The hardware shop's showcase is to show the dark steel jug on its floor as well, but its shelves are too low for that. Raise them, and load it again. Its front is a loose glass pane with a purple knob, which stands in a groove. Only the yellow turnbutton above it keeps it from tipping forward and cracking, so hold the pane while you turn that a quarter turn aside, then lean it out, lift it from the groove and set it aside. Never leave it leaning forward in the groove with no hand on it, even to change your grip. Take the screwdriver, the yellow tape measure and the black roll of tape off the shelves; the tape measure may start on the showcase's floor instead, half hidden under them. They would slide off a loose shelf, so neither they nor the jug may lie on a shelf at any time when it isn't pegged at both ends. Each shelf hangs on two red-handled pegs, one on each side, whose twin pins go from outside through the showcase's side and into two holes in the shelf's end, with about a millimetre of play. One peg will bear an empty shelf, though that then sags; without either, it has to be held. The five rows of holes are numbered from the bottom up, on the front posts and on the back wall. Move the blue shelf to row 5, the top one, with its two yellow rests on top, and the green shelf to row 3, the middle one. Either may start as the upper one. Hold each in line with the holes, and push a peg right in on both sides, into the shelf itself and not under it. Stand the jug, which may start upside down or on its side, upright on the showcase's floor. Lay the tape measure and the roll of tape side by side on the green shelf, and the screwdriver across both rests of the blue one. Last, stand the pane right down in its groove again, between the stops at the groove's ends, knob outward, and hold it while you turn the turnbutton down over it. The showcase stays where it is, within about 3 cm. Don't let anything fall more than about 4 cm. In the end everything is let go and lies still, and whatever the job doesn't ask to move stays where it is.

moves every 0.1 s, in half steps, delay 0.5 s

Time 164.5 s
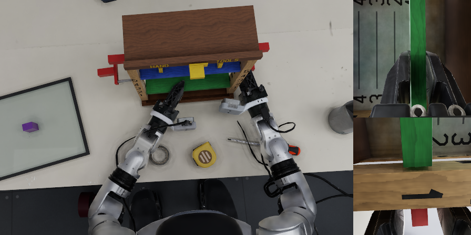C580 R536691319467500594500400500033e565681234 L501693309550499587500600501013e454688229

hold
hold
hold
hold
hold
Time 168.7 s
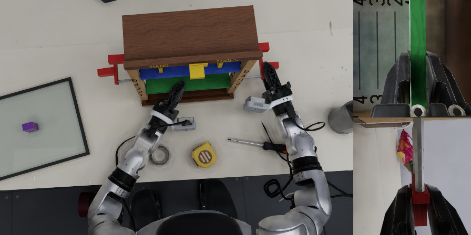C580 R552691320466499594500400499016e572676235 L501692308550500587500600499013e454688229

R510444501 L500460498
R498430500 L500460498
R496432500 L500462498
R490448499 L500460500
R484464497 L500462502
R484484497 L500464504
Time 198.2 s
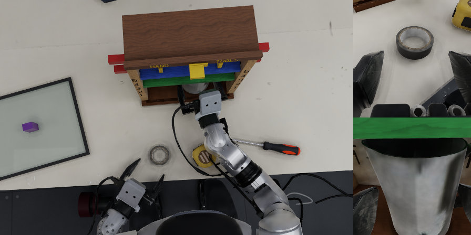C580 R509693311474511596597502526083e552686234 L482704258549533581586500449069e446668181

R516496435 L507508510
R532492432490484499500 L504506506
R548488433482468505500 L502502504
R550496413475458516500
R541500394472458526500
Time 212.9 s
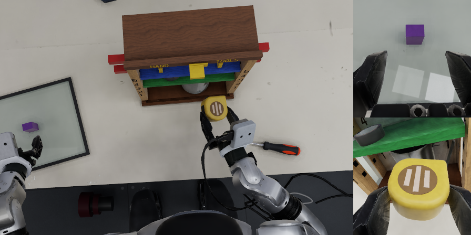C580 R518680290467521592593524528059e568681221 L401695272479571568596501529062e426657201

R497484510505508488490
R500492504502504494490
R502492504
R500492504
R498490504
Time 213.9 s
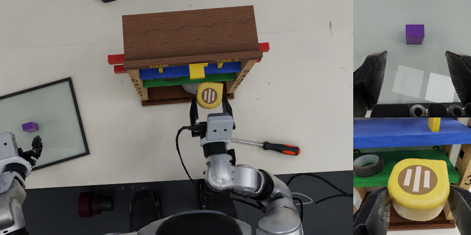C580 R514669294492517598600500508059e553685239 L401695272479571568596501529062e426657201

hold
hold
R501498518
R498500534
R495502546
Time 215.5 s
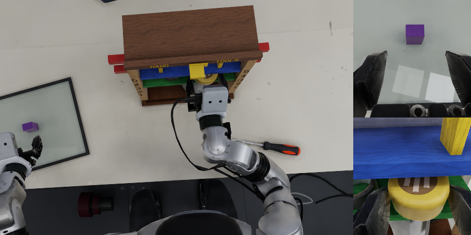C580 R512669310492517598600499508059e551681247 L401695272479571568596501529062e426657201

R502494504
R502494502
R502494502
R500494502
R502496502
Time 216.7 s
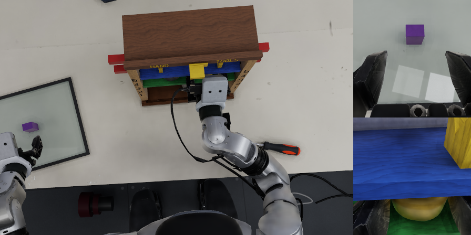C580 R513669313492516598600500508059e551680249 L401695272479571568596501529062e426657201

R501506482
R500506468
R501508458
R502506440
R501506426
R501512422492492497500
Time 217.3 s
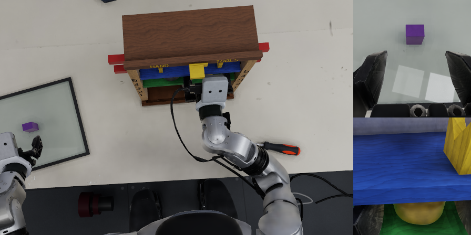C580 R513668313492515599600501508070e551680248 L401695272479571568596501529062e426657201

R501520426488488497500
R501554450468466494500
R504582470452446491500
R514580471442432494500
R519564461440428500500
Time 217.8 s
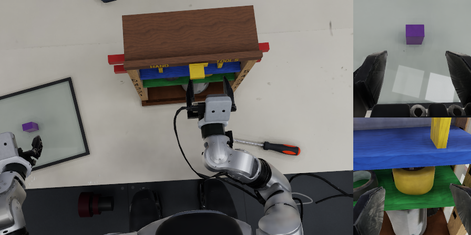C580 R514668301493515599600501507070e555682243 L401695272479571568596501529062e426657201

R534520440449434507500
R549486427461444510500
R555468425477456511500
R556464431491466509500
R558478446500474504500
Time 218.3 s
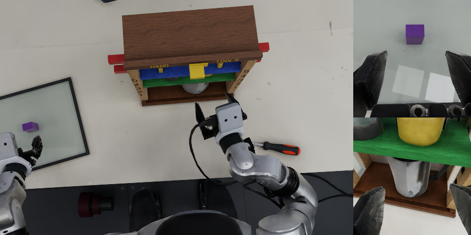C580 R518679294466540585593499537070e567678237 L401695272479571568596501529062e426657201

R565492462508480497500
R570516470509480491500
R574534473509478485500
R585552479508470474500
R593568480504462468500
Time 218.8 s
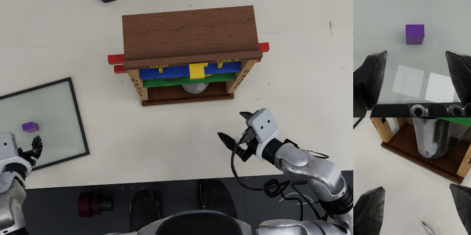C580 R530678278435554554571516569070e583663222 L401695272479571568596501529062e426657201

R600574478495452458500
R604572477489446451500
R594554478485450453500
R581542479483458459500
R557528482484472471500
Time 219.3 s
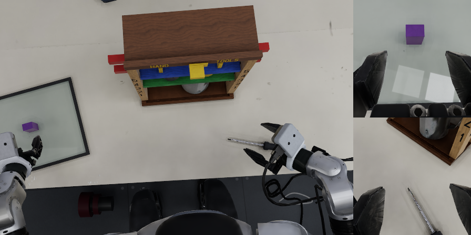C580 R545685272431559543555503583070e584660211 L401695272479571568596501529062e426657201

R541520485487482479500e507466520
R523512487491494491500e505474508
R512506493494500498500
R504502496498506504500
R504500498498506502500
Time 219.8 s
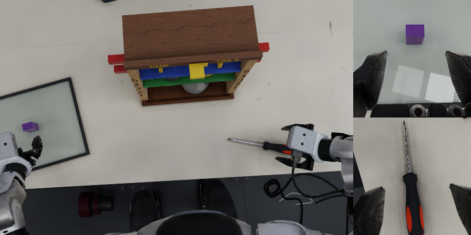C580 R562695270444582514520497598070e587653217 L401695272479571568596501529062e426657201

R504498498498506502500
R504498500
R504498500
R504500500
hold
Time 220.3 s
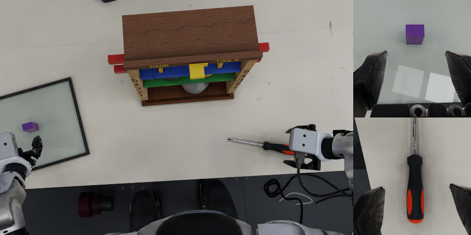C580 R565697268448585508515499599070e587650219 L401695272479571568596501529062e426657201

hold
hold
hold
R490522501500502500465
R480546503500504500465
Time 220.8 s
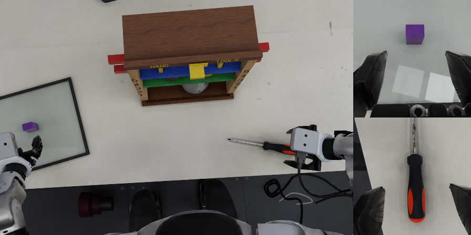C580 R565696268447584509517500599070e587650219 L401695272479571568596501529062e426657201

R476552500498504500479
R478548497
R482538497
R482532497
R488524497
R490518497
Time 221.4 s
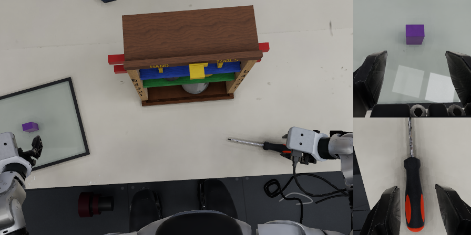C580 R562701269446584511520500598036e587652219 L401695272479571568596501529062e426657201

R494510498
R496506498
R498504500
R498504500
hold
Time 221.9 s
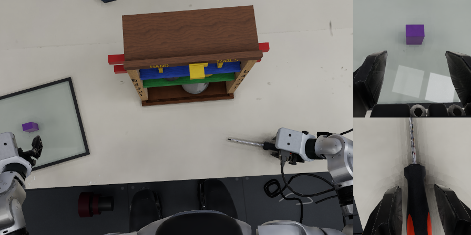C580 R559707269447584511521501598036e586655220 L401695272479571568596501529062e426657201

hold
hold
hold
hold
hold
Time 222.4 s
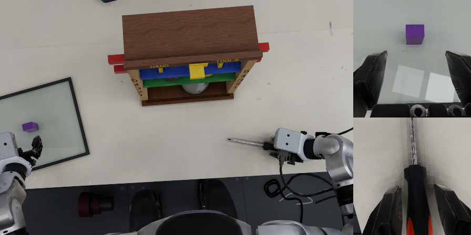C580 R559708269447584511521501598036e586656221 L401695272479571568596501529062e426657201

R498498500500498500464
R498500500500500500464
R500500500500500500480
R500500500500500500481
R500484500500500500481
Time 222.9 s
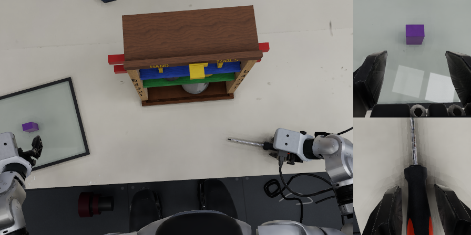C580 R559708269447584510520501598036e586656221 L401695272479571568596501529062e426657201

R500470500
R487452509514496507490
R473440518527494514490
R448428533555486524490
R429418544576482531490
R421412543588480534490
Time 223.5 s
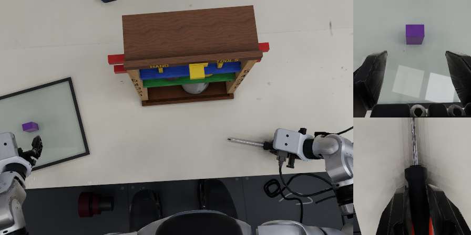C580 R559706269448585510520500598020e586656220 L401695272479571568596501529062e426657201

R424412535592480528490
R420416531595482522490
R418420529595484518490
R414424535592486510490
R411428536588490504490
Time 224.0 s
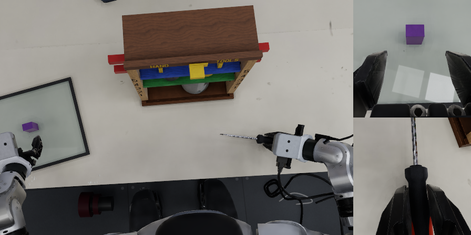C580 R548692275432565535514465593020e584659214 L401695272479571568596501529062e426657201

R413424539579498493490
R415420539571506487490
R422410535560516478490
R428406529552520475490
R445416519538522474490
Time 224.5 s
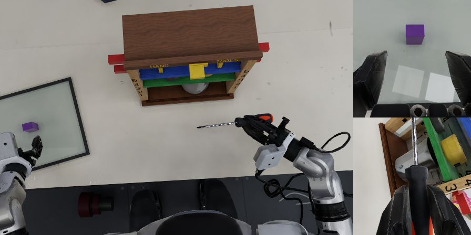C580 R531674284422520560514413548020e577672215 L401695272479571568596501529062e426657201

R457432511527520478490
R472456504515514485490
R480472501509510491490
R490490499502504494490
R494496498
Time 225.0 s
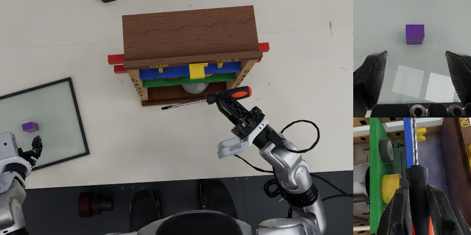C580 R514654292430501571500400501020e569680228 L401695272479571568596501529062e426657201

R496500498e490506501
R494498496e488506501
R494496498
R496500498
R496498498
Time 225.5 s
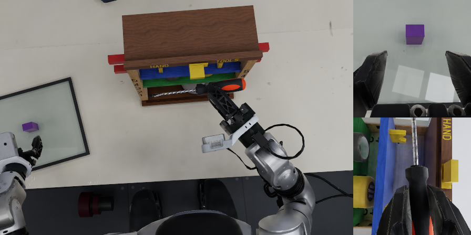C580 R511647293435501576492400494020e565680238 L401695272479571568596501529062e426657201

hold
hold
R497498516
R496498534
R495500546
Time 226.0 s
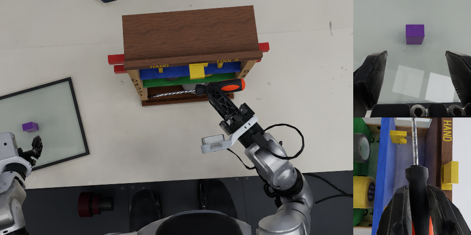C580 R510647292435501576492401494020e564680239 L401695272479571568596501529062e426657201

R495504546
R495504544
R495504542
R495502540
R496500538
R498502532496498500490
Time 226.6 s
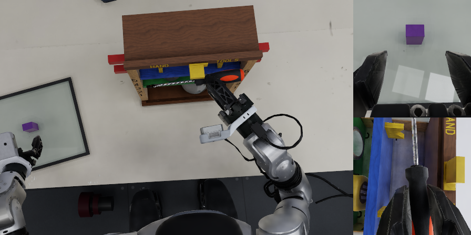C580 R510646299435500576492401493020e563679243 L401695272479571568596501529062e426657201

R498506526492498499490
R499510516486498497490
R499512508482500495490
R500512502482502493490
R500510500484502495490
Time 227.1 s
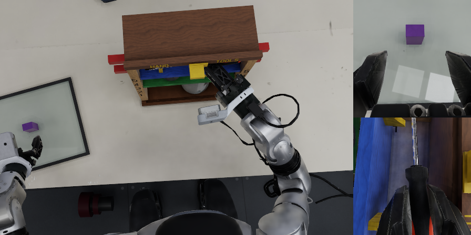C580 R509647308435502576491401494020e562676247 L401695272479571568596501529062e426657201

R500504498488500497490
R500502498492498499490
hold
hold
hold
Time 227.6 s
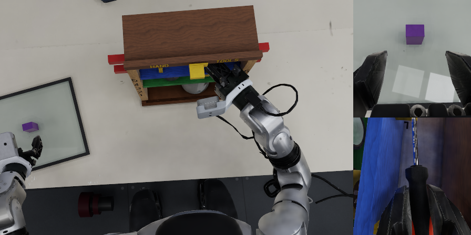C580 R509650310436513576487401506020e561675250 L401695272479571568596501529062e426657201

hold
R500500500498500498514 L495514514500500500483
R500500500500500500510 L490528529502500500483
R504498498500500500507 L488538535500500500491
R506496494 L486542529
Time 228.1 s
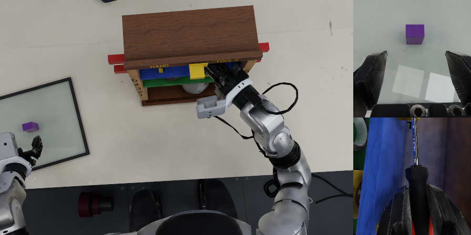C580 R509650310436515576487401509020e561674251 L401695272479571568596501529062e426657201

R515496485 L488538523
R520496475 L489532521
R524492471 L491526517
R524490469 L491522513
R532490462 L495516510
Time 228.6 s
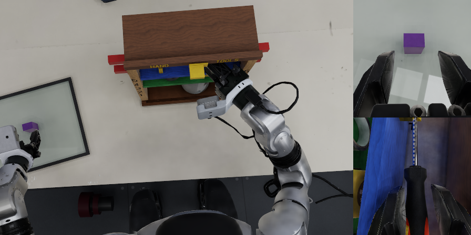C580 R509650310436516575486401509030e562674250 L400700278480570569596499529046e426659206

R541488453 L497512508
R553484453508504505500 L500506506
R561482458515504509500 L500502504
R580474475533508518500 L502500504
R597466490548512525500 L502498504
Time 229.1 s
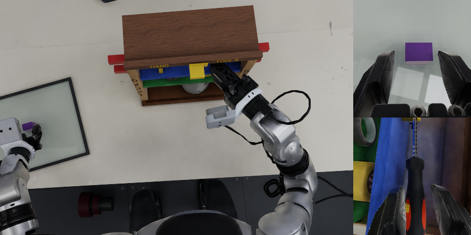C580 R514650303436517575485402510030e566675245 L398705281479571567596500529046e426661211

R606460499546506533500 L502498504
R606458499538498534500 L502498504
R591462492524492532500 L502498504
R577468487514488529500
R553478485509490521500
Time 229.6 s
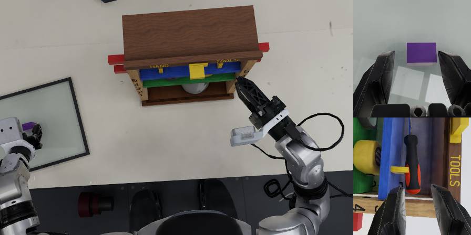C580 R530647296440499580495400495030e572677232 L398706281479571567596500529046e426662212

R537484488505492514500
R518494493501496508500
R510498497
R504500498
R504502498
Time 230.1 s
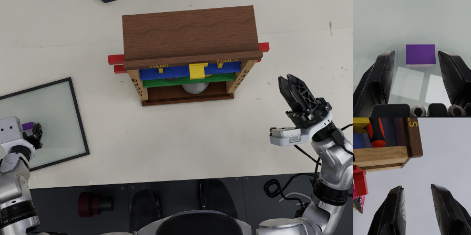C580 R548639295440472574516404477030e574676225 L398706282479571567596500529046e426662212

R504502500
hold
hold
hold
hold
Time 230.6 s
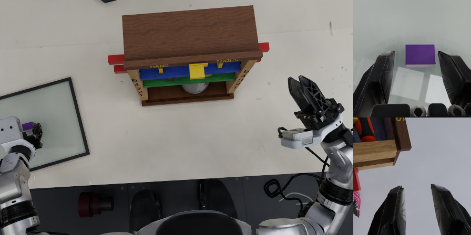C580 R550638294439469573519405476030e575675225 L398706282480571568596500529046e426662212

hold
L500500500502500500460
L500502500502500500460
L500500500500500500469
L500500498500498502475
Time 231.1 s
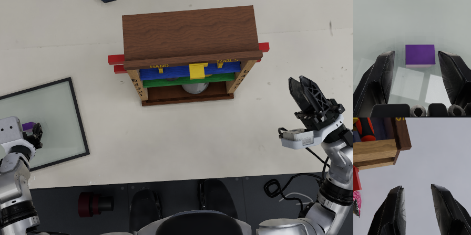C580 R551638294439469573520405476030e575675225 L398706282480571568596500529046e426662212

L500498498500498500475
L500496500500500500475
L498484500
L500470500
L504450498504502506490
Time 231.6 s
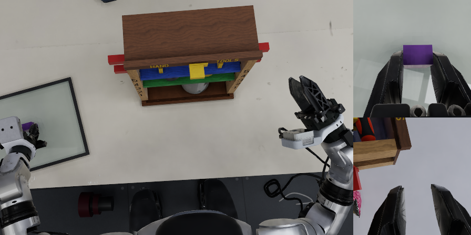C580 R551638294439469573520405476030e575675225 L398706282480570568596500529026e426662212

L508432501509506511490
L526414500520520525490
L540402497530530538490
L558396496539538545490
L564386500545540549490
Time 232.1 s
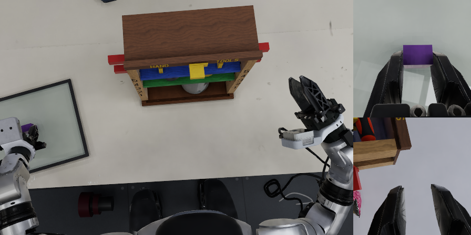C580 R551638294439469573520405476030e575675225 L398704280479572566596501529026e426661209

L576390499547542547490
L584398495545542547490
L593408494545542545490
L599416492543542545490
L605426495543544543490
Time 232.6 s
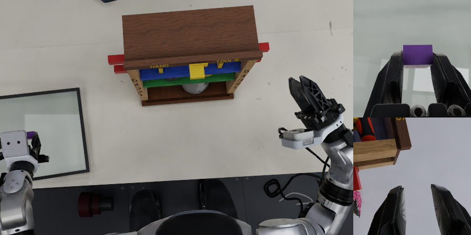C580 R551638294439469573520405476030e575675225 L407690275479557579597520511026e429657196

L609436495543544543490
L610448499541542541490
L612456499541542541490
L612466505541540541490
L612470507542538539490
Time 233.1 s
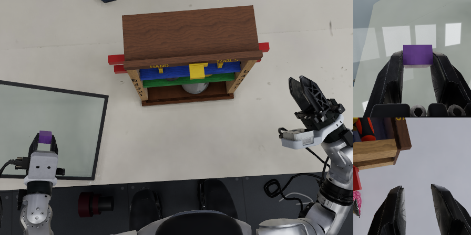C580 R551638294439469573520405476030e575675225 L426673273493526596587549494026e436659184

L614480509540536539490
L616486509538534538490
L618494512536530538490
L619500512534528538490
L618508510530524538490
